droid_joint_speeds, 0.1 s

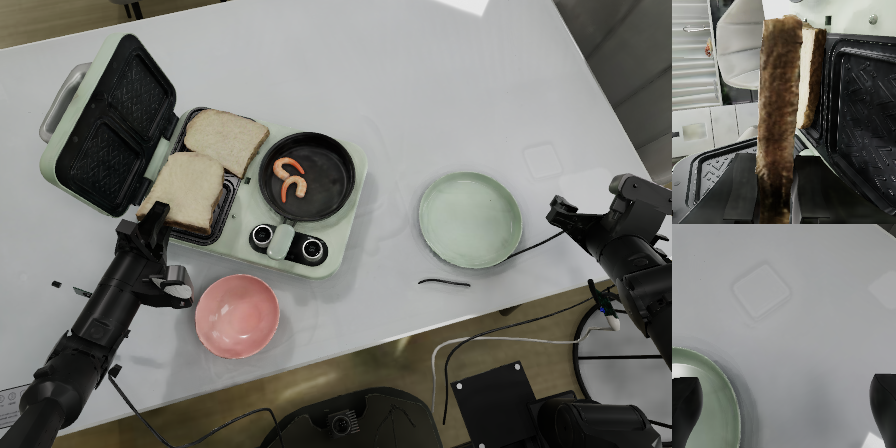R joints -16 64 -30 -27 18 46, 270 -400 135, 60 -34 -72, -58 -81 -10, 83. L joints 5 99 -39 48 -50 67, 427 213 144, 84 -48 -27, -20 19 -96, 13. Camera 149 24 762, 31 -8 -95, -26 -97 0

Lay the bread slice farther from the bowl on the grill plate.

[0.00, 0.00, 0.00, 0.00, 0.00, 0.00, 0.00, -0.01, 0.17, -0.04, -0.04, -0.09, 0.09, 0.99]
